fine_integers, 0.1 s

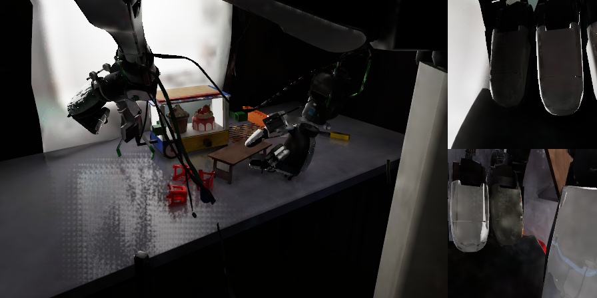R 323 24 54, 86 47 -20, 16 12 98, 34, tips 41 100 68, 43 40 74, 27 74 5, 41 73 -7, 56 69 -19. L 538 269 129, 57 -74 -37, 79 61 1, 64, tips 31 -118 76, 36 -29 80, 19 -74 13, 33 -75 -3, 47 -74 -14. Camera -288 583 412, 73 -56 -38, -61 -79 0
32312,2377,5440,10006,17567,14117,3389,4103,9995,6831,4261,3994,7403,2702,7394,465,4134,7259,-715,5632,6903,-1892,53849,26881,12939,8860,17880,-5923,6380,3120,-11770,7622,3552,-2915,8027,1924,-7394,1303,3256,-7511,-252,4684,-7443,-1439

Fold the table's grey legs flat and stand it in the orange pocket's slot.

32868,2681,5355,10050,17534,14184,3456,4107,9966,6826,4261,3994,7403,2703,7394,466,4133,7259,-716,5631,6903,-1892,53827,26879,12940,8863,17881,-5928,6906,3132,-11720,7619,3559,-2968,8018,1924,-7394,1303,3256,-7511,-252,4684,-7443,-1439
